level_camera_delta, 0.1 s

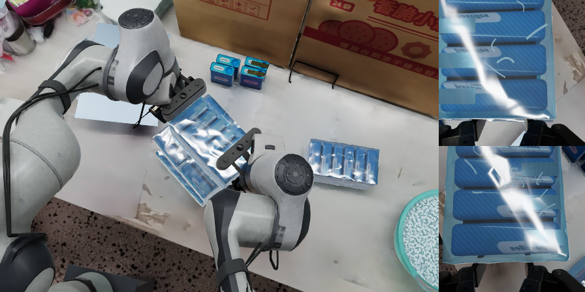R 61 949 195, -17 96 20, 74 -1 68, 53. L -103 952 367, 14 97 -19, -74 -3 -68, 53. Camera 1237, 0 96 28, 100 0 0

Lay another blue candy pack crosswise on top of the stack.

R434478521508503507499 L498495469494504492501
